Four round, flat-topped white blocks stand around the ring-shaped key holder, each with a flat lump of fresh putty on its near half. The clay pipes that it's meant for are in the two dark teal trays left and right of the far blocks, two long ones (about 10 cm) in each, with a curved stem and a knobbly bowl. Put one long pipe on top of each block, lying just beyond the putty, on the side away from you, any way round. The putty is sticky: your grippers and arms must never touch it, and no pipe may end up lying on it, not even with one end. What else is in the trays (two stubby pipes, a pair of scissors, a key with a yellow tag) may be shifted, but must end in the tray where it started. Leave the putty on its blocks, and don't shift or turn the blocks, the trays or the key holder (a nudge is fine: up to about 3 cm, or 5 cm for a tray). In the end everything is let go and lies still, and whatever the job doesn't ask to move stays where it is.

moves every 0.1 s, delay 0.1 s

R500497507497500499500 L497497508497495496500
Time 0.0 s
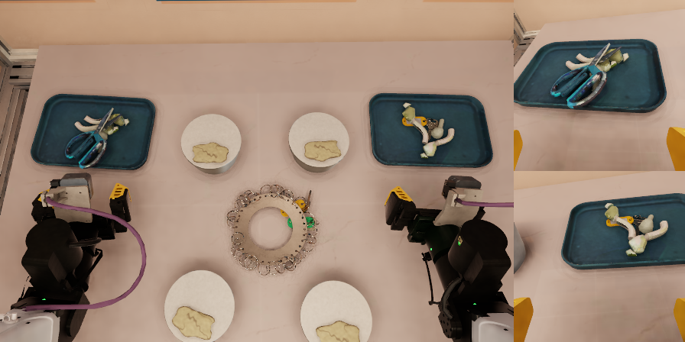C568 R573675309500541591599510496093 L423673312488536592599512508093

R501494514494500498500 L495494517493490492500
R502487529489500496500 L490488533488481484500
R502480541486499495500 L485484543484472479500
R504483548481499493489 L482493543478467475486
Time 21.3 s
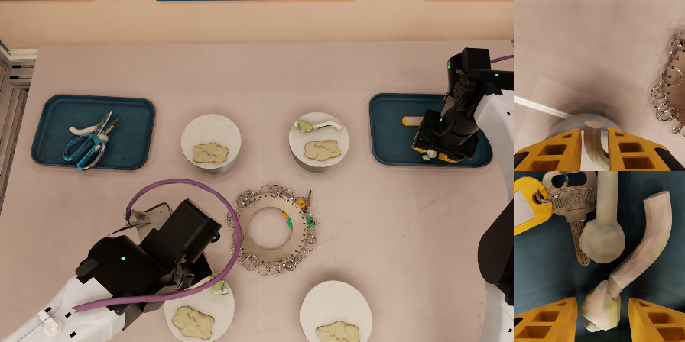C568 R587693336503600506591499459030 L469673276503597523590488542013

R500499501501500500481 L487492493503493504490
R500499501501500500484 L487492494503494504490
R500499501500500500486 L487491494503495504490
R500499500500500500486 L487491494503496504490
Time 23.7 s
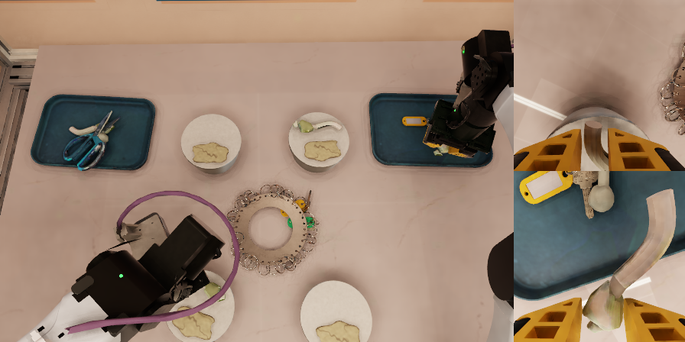C568 R585676332503600506591500460025 L466671273497597526587489548013

R501503502
R501503502
R501503502
R501503502
R501503502
R492498492500503500490 L505507498
R483494482499506500490 L510514495
R468484464498510500490 L510519494
R456468457501514499490 L508522497
R449460452504517499490 L505517501
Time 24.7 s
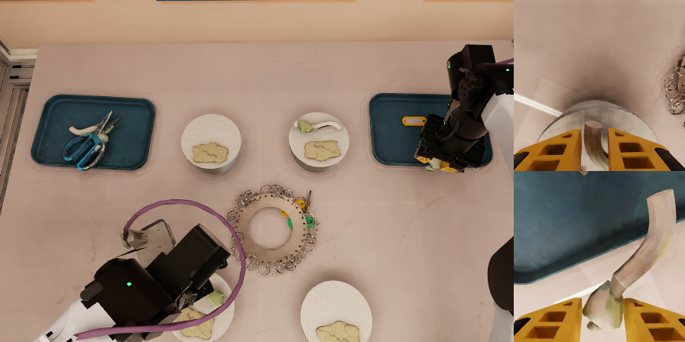C568 R579678323503600498589497455025 L468673271498597525588490546013

R449462450504519498490 L504513503
R452474446502522498490 L503510503
R454484444500523497490 L502510502
R454491441498524497490 L501511501499498502514
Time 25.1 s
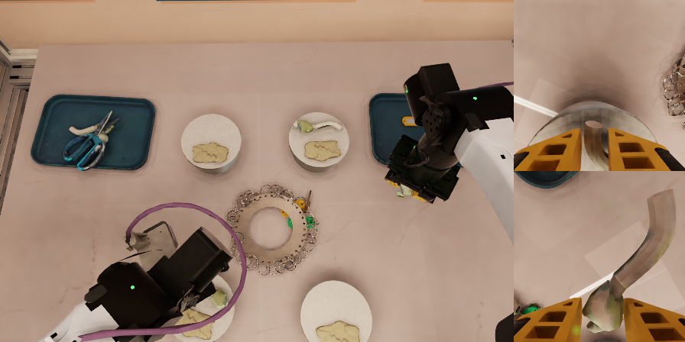C568 R560668306503600498582497443025 L469674271499596527587488547013

R454493441498525497490 L501511501498498502506
R455497439498525497490 L500509501
R455501437497526497490 L499505501
R456506437497526498490 L499488498
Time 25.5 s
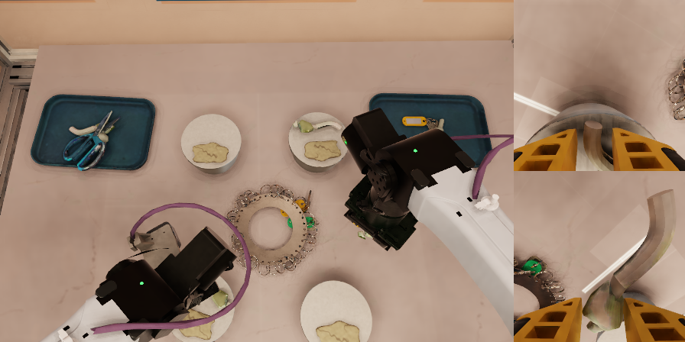C568 R543667287505600494570492429025 L469677271498597525587490548019

R455509439497526499490 L500474495
R463510450497524500490 L490461506501498500500
R469508462499521501490 L479450518502496500500
R482504480500516501490 L460455538502492500500
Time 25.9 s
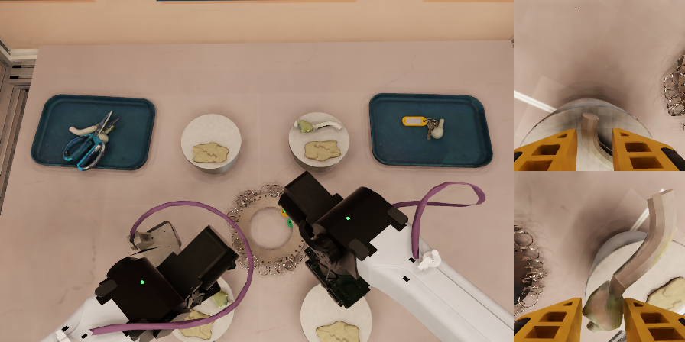C568 R528670268507599488556486419025 L469673272497597525586489550019

R492500491501511501490 L444464552501491501500
R498498497501507502490 L437476558499492502500
R500498498501504502490 L440485558498494502500
R500498498 L445493559497496502500
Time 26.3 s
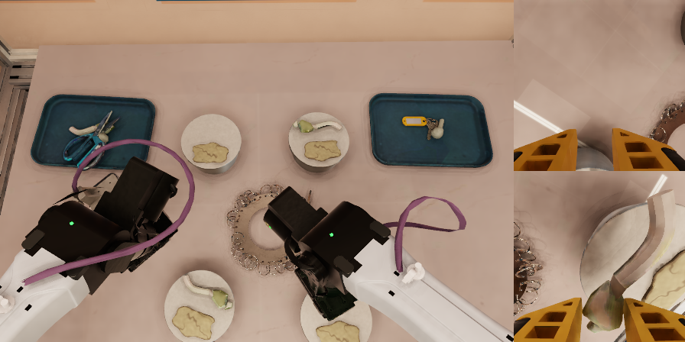C568 R525671266506599488547486413024 L452663291493595529576486564019

R501498497 L447495559497497500500
R501498497 L448496561498496499504
R501499498 L447497561499496499500
L447501561499495499506
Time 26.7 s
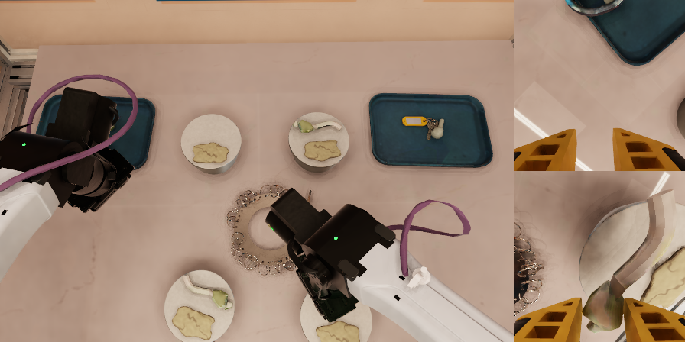C568 R525671265505599489546488412024 L433663313487595527567488573021

L448504560499495499500
L447509559499494498506
L447511557498494498505
L456510546497495498505
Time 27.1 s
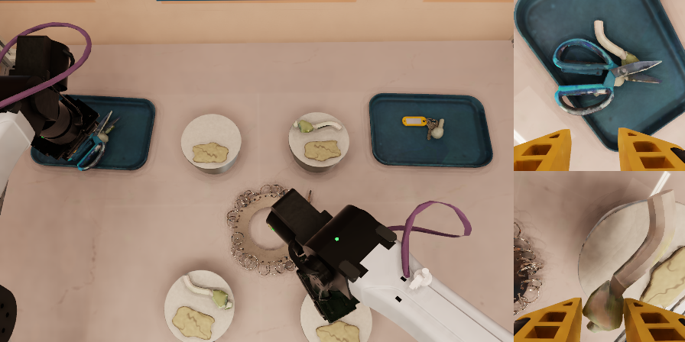C568 R525671265505599489546488412024 L415666336483594528558486580028

L465509534497497498500
L482505510495500497500
L494502496494502497500
L500500489494503497500
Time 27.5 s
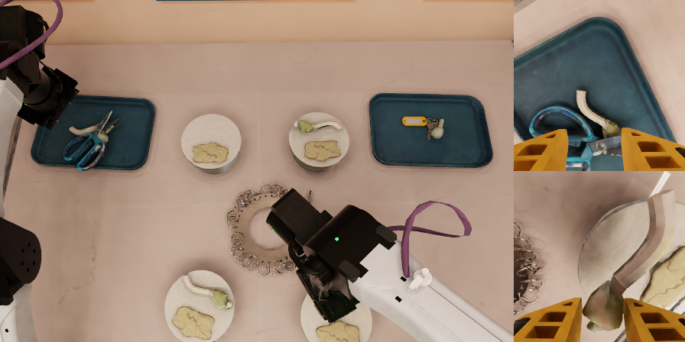C568 R525671265505599489546488412024 L404669350481594529552485584031

L501499492496503498500
L500500495497503498500
L500500496497503498500
L500499497498503498500
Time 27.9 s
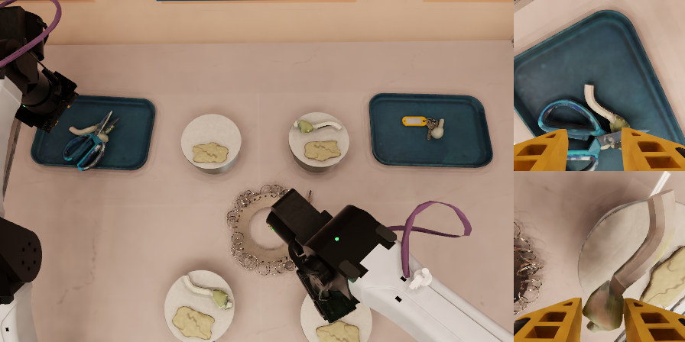C568 R525671265505599489546488412024 L404669348482595526553487584031

L499501498
L498502497
L498502499
hold
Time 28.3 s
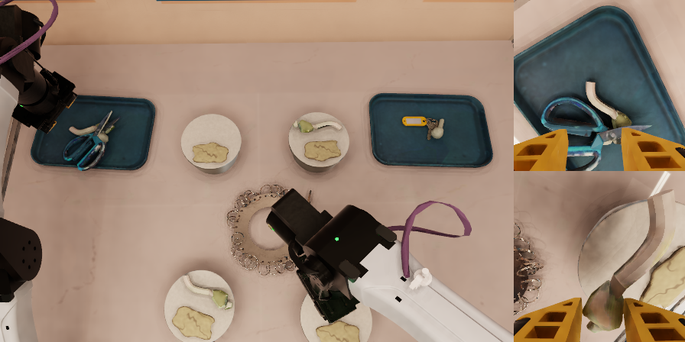C568 R525671265505599489546488412024 L404669348484595525555488583031

hold
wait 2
R496507498 L499513502
R493515496 L498525503499499499500
R492519496 L497539503498499499492
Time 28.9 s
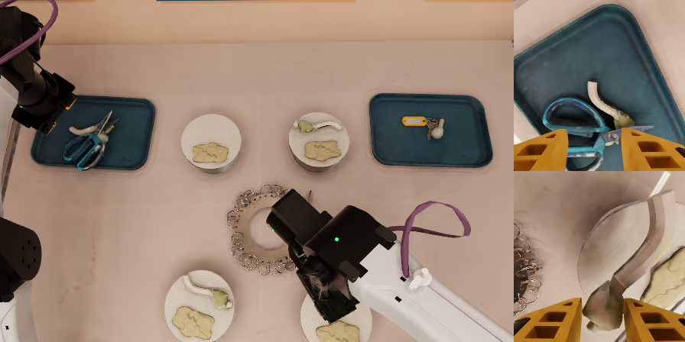C568 R525671265505599489546488412024 L404671347484596523555489583031

R492520497 L495541509500499499492
R493515501 L494540513502499500494
R495511502 L494537515503499500500
R496508501 L495528514504500500500
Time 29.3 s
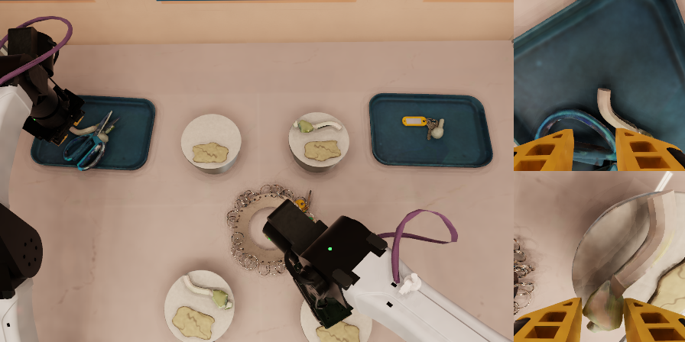C568 R524675264504599490547489413024 L403684347485597518554493584024

R497507500 L495520513504500500500
R498508499498501498514 L496514511504500501500
R498508499498501498506 L496512509504500501500
R499507499 L497509507
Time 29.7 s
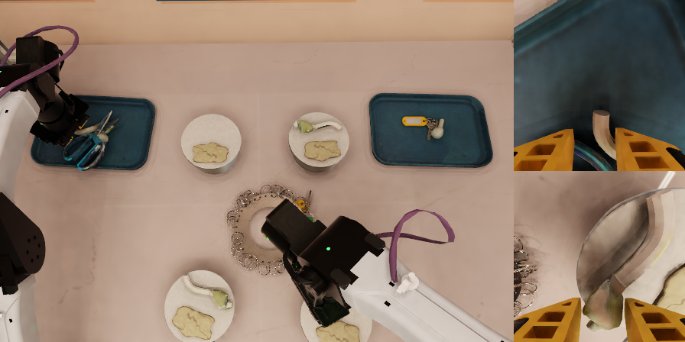C568 R523676264504599490547489412030 L402690349485597520554491584023

R499503500 L498508504
R499487501 L498504504
R499473502 L498504503
R505454496500500500513 L498503503
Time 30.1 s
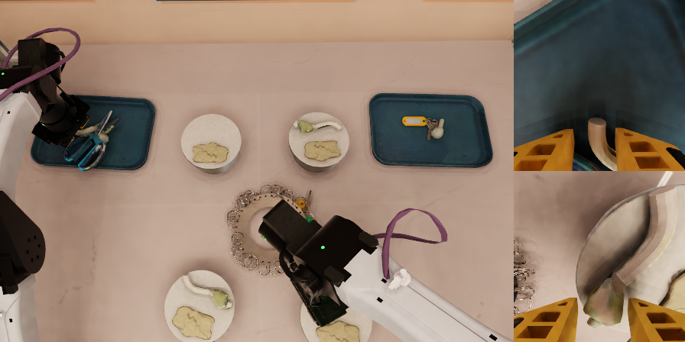C568 R523677264504599489546488412030 L402691349485597520554491584023

R513440489500500500513 L498503503
R524442477499500499524 L498502503501500500494
R531443470500500499517 L499501502501500500494
R526458475499500499509 L499502502500500500490
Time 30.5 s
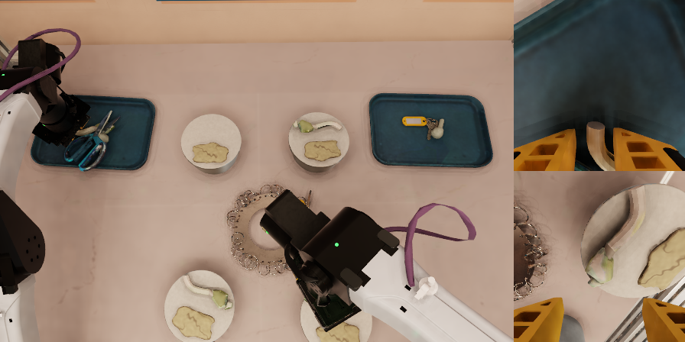C568 R524665263503600491546491412054 L402692350485597521554490584019

R518473482 L500502501500500500493
R511485489 L500501500500500500485
R507488493 L500502500500500500486
R506488494 L500502500499500500487
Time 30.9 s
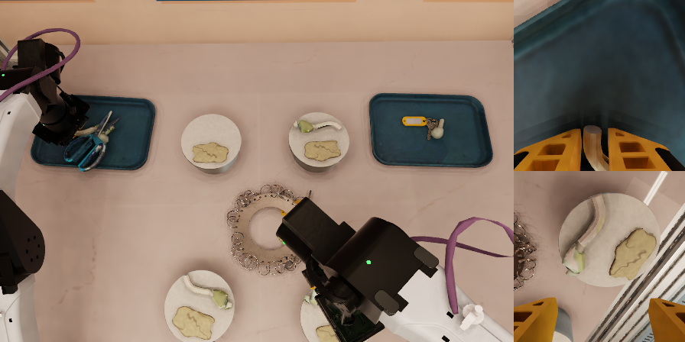C568 R527659259503599490546490412059 L401692350485596522554490584014

R506488495 L500502499499500500487
R505489496 L492501504500500500487
R503490497 L484500508501500500490
R502493498 L476498512502500501490
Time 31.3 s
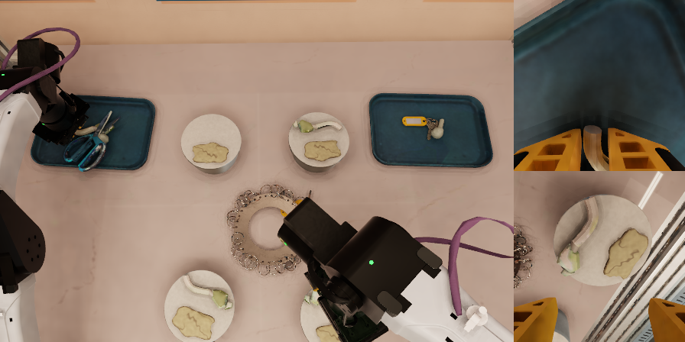C568 R528657258504599489546488412059 L401692352485596523554489583013

R501496500 L471496510501500501490
L474480505502500501490
L478465499504500502490
L486454493504501501490
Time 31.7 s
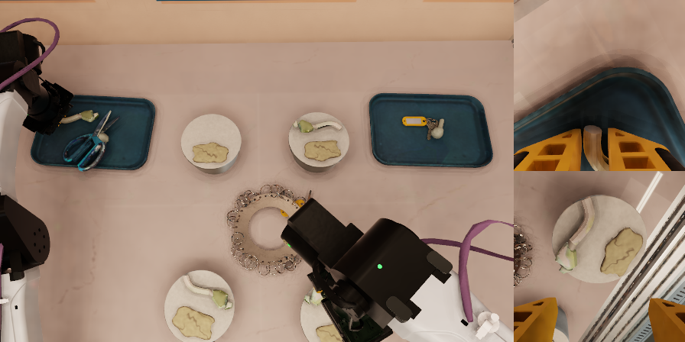C568 R529656258504599490546489412059 L391691358483594529553484583013

L491444496507501502490
L495443499508501502490
L499448500508501502490
L501456501507501501490
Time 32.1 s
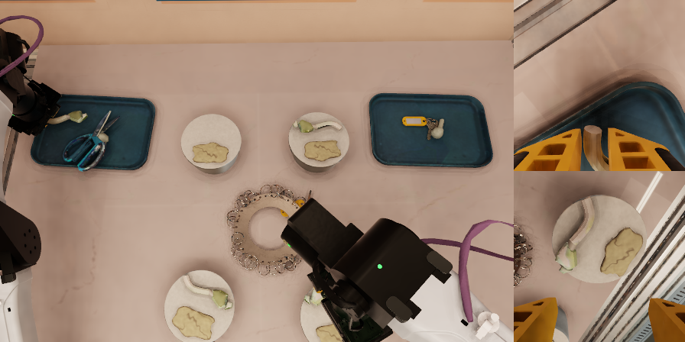C568 R529656258504599490546489412059 L388687356482594528553485583013

L501464502506501501490
L501466504506501501490
L501466504506501501490
L500466504506500501490
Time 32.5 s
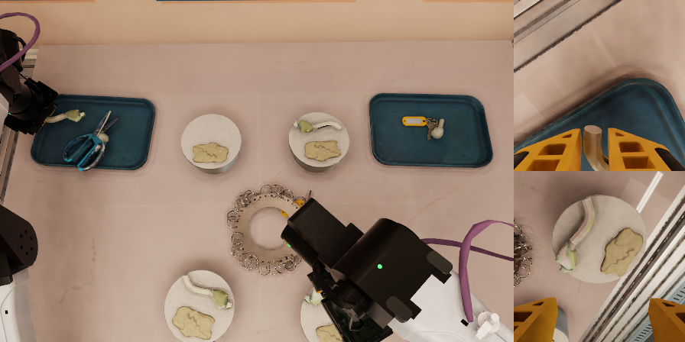C568 R529656258504599490546489412059 L388685356482594529554485583013

L500471502505500501490
L501478501504500501490
L501488500
L501502499
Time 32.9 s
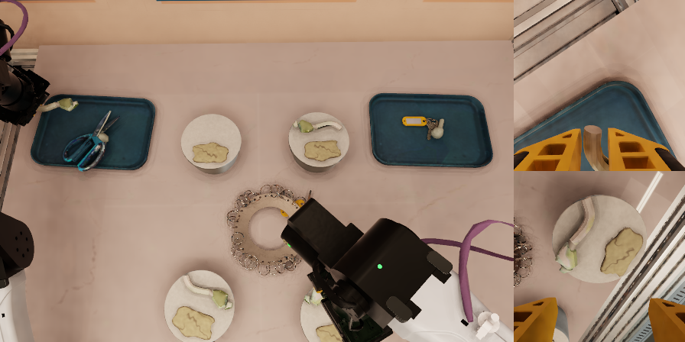C568 R529656258504599490546489412059 L387675357481592535554480582013

L501514498497500499490
L501516498497500499490
L501516498497500499490
L500514499
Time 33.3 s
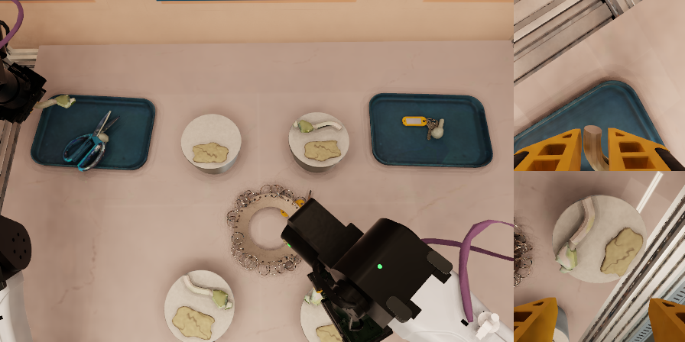C568 R529656258504599490546489412059 L387674357481591536554479581013

L500507502
L499504503
L500505503
L500504503
L500504503
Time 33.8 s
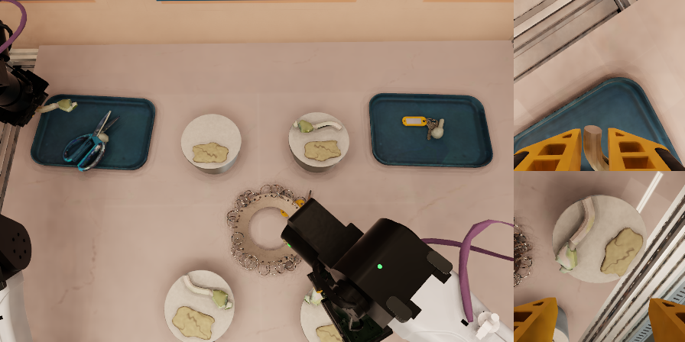C568 R529656258504599490546489412059 L388676356481592534554481582013

L500505502
L500504501
L500503501
hold
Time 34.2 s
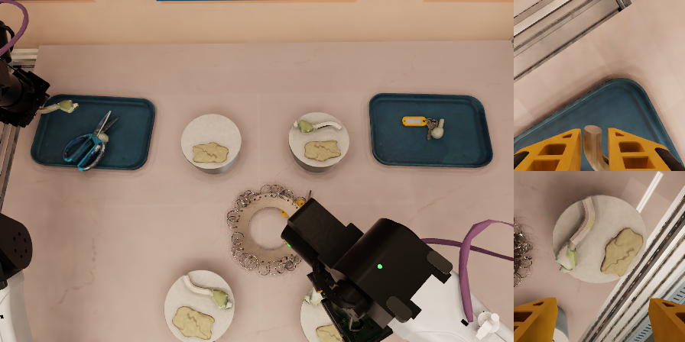C568 R529656258504599490546489412059 L387677356481592534554481582013

hold
hold
hold
hold
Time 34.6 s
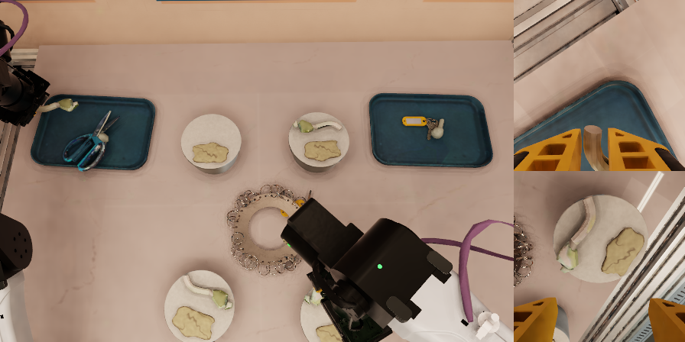C568 R529656258504599490546489412059 L387677357481592534554480582013

hold
hold
L500497500
L500497500
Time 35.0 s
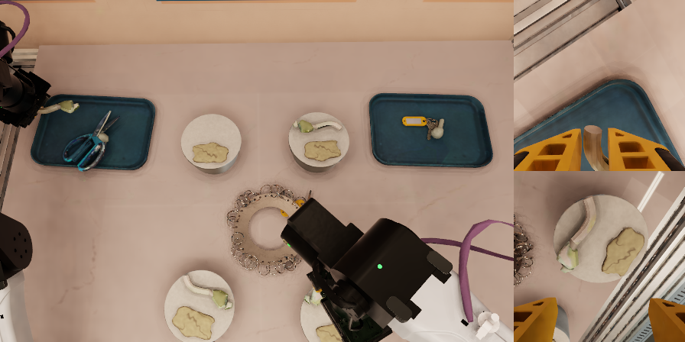C568 R529656258504599490546489412059 L387678356481592534554481582013

L500497500
L513491499
L526485497501501501490
L546475494502501502490
L566458495505502504490
L577444499510502506490
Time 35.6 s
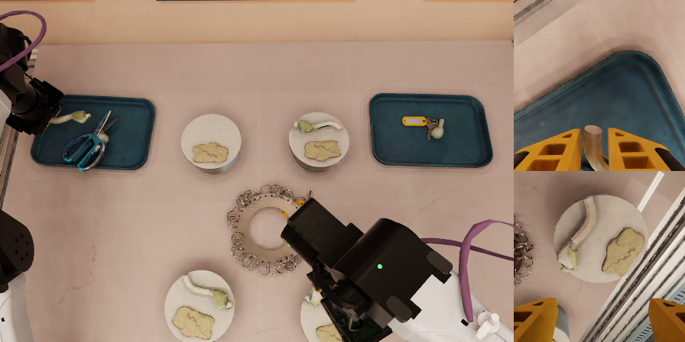C568 R529656258504599490546489412059 L396682353484595528556486582013

L577442500512500507490
L572454495510498507490
L567467492508496507490
L566479489506496508490
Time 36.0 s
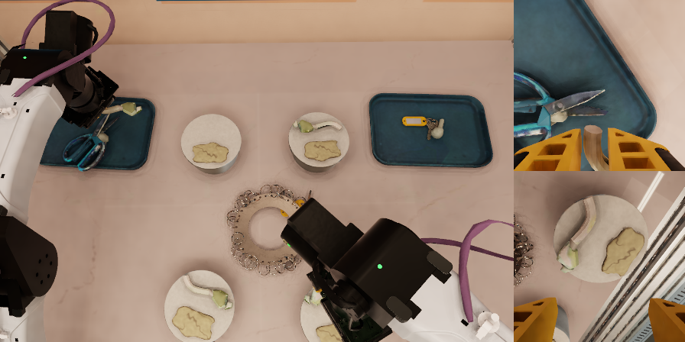C568 R529656258504599490546489412059 L425670352484592536563481576013

L567484488506496508490
L566488487506496508490
L564493487506495507490
L549497489505494507490
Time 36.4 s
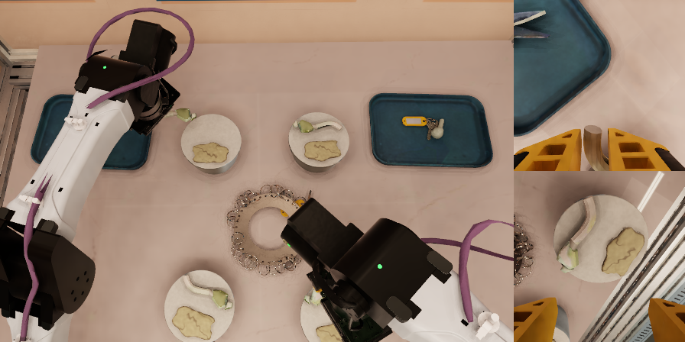C568 R529656258504599490546489412059 L451669348482590540566481573013

L536502493504494507490
L513506495501493507490
L497506496499493507490
L487502497499494507490
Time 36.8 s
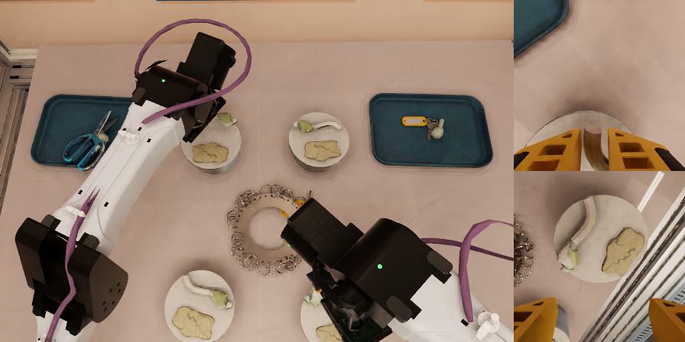C568 R529656258504599490546489412059 L468669346482588545566477571013

L487499497500495506490
L488498498500496506490
L488499497500496506490
L490499497499497505490
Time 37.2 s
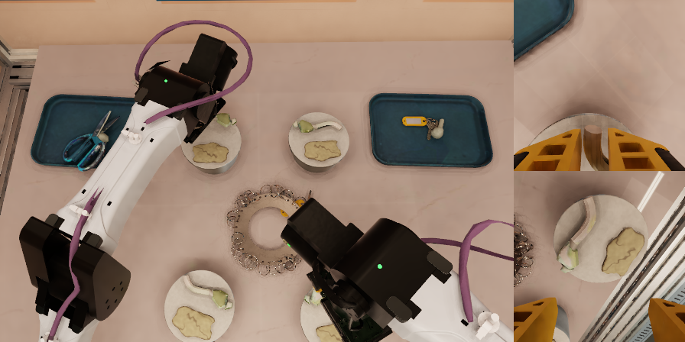C568 R529656258504599490546489412059 L467669346479587544565479573013

L493499498500498503490
L496499499
L498500500
hold
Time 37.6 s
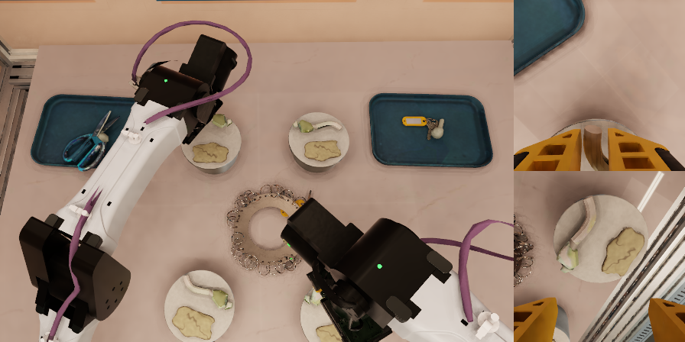C568 R529656258504599490546489412059 L465669345475587544564481574013

hold
hold
L504508500
L508515500
L509519499
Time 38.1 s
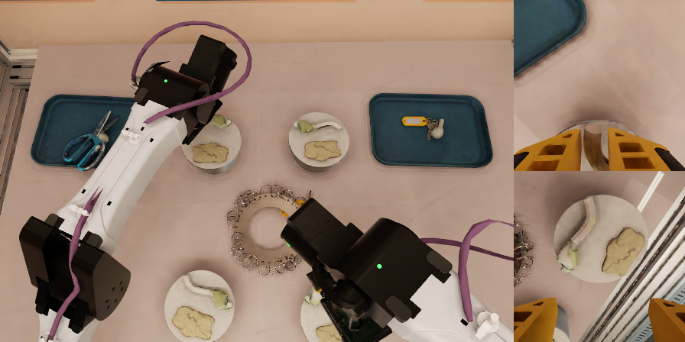C568 R529656258504599490546489412059 L464670345475587543564482575013

L510520501
L508515504
L509507505
L509504504
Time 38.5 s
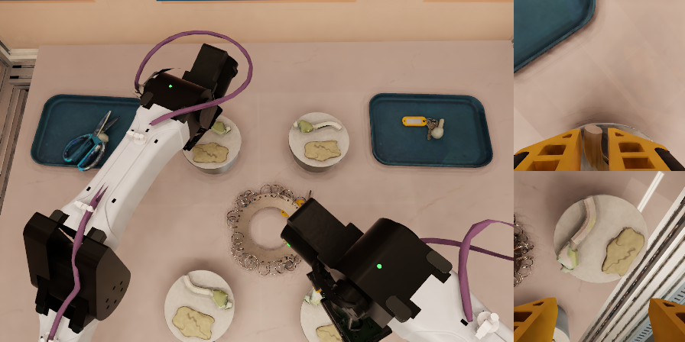C568 R529656258504599490546489412059 L464674344474587541563484576013

L508504503
L508505502501501499514
L508505502501501500506
L507505502
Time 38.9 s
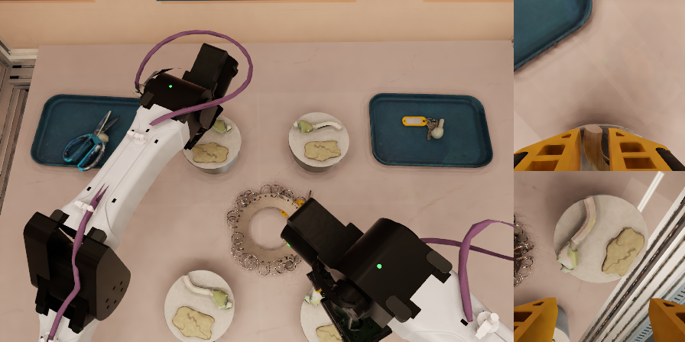C568 R529656258504599490546489412059 L464674345474587542563482576018

L506505501
L507493496
L507478492
L503458485500500500517
